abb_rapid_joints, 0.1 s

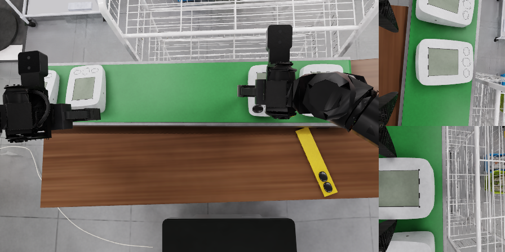R joints -71 -29 92 -76 -135 29 -58, 553 -120 94, 31 -2 -95, -5 -100 0, 96. L joints -67 59 -73 -79 128 64 50, 493 356 141, 22 0 -98, 4 -100 1, 98. Camera 309 -12 905, 19 11 -98, -2 -99 -12
T_ROB_R: MoveAbsJ [-71.4,-29.4,92.3,-75.8,-135.1,29.1,-57.8], vmax, fine, tool0;
T_ROB_R: g_MoveTo 96.2;
T_ROB_L: MoveAbsJ [-66.9,59.5,-72.7,-79.1,128.4,63.9,50.2], vmax, fine, tool0;
T_ROB_L: g_MoveTo 97.6;

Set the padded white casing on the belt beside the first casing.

T_ROB_R: MoveAbsJ [-71.4,-29.3,92.2,-75.8,-135.1,29.1,-57.8], vmax, fine, tool0;
T_ROB_R: g_MoveTo 97.8;
T_ROB_L: MoveAbsJ [-66.5,58.1,-73.1,-76.5,125.8,64.0,47.7], vmax, fine, tool0;
T_ROB_L: g_MoveTo 97.8;
